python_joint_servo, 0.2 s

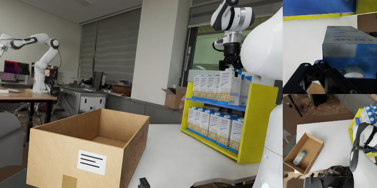R joints -26 2 -4 -107 -4 106 -120, 474 -299 456, -6 -6 -100, -100 1 6, 67. Camera -176 382 359, 96 -29 -7, -28 -95 12
arm.servo_j([-0.457, 0.033, -0.077, -1.862, -0.069, 1.853, -2.098])
arm.gripper.move(0.067)

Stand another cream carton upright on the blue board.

arm.servo_j([-0.468, 0.015, -0.086, -1.871, -0.059, 1.904, -2.201])
arm.gripper.move(0.028)
